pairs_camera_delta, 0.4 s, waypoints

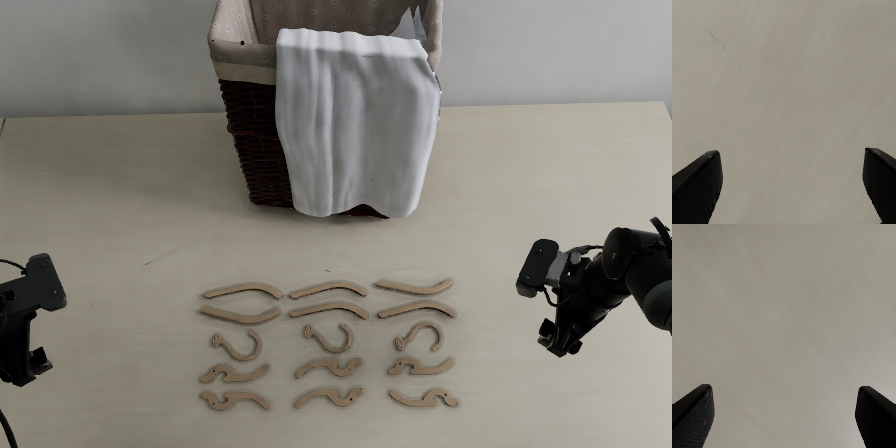R 329 138 767, -3 46 89, 58 -72 39, 79. L -431 166 738, -2 46 89, 54 75 -38, 80. Camera 855, 1 -48 -88

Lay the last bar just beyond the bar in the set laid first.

R: position x=+10 y=+6 z=-6 rotation rx=-0.7 ry=+0.8 rz=-0.3 grip=+1 | L: position x=+0 y=+0 z=+0 rotation rx=+0.0 ry=+0.0 rz=+0.1 grip=+1
